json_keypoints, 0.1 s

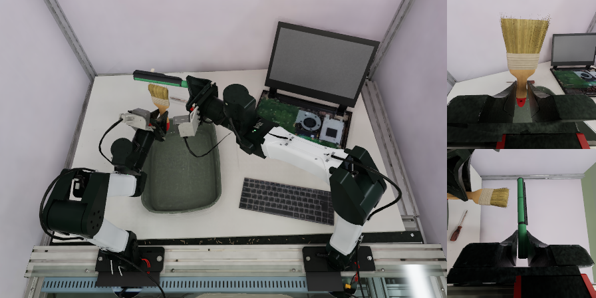R 386 111 350, 55 84 1, 0 -1 100, 18. L 399 216 210, 92 -33 21, -33 -94 0, 24. Camera -181 -3 958, 51 3 -86, 0 -100 -3
{"right": {"points": [320.4, 11.0, 349.5, 386.3, 111.4, 331.1, 386.4, 111.0, 369.3]}, "left": {"points": [288.1, 255.6, 184.3, 391.3, 195.8, 210.0, 405.9, 237.0, 210.0]}}

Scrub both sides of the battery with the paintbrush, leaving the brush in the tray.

{"right": {"points": [320.3, 10.9, 349.5, 386.3, 111.2, 340.1, 386.3, 111.1, 360.1]}, "left": {"points": [289.0, 253.9, 189.8, 394.5, 202.8, 217.4, 401.8, 221.4, 217.0]}}
